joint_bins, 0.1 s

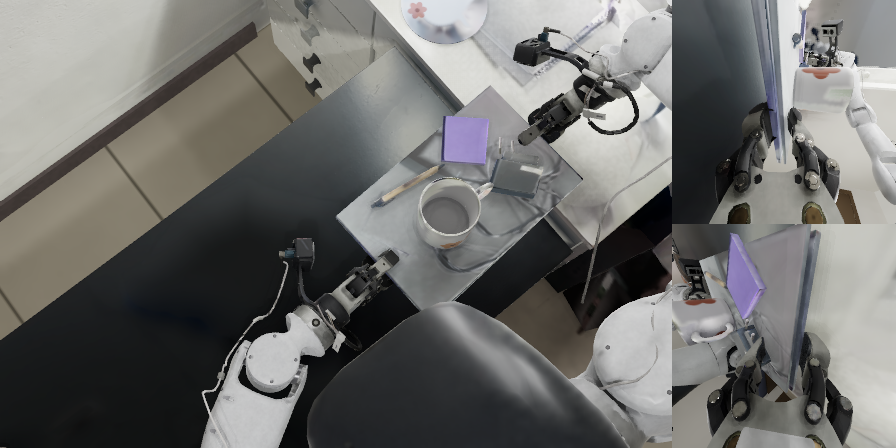R joints -15 -5 -8 -65 40 -36 70, 312 -486 46, 13 64 -75, 4 -76 -64, 49. L joints 57 -76 -20 -75 -25 -11 -27, 297 -178 29, 7 -98 -17, 2 -17 99, 16. Camera 174 28 1206, 18 -15 -97, -63 -78 0

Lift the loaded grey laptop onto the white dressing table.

127 128 127 130 128 126 127 92 127 125 128 130 128 129 127 0
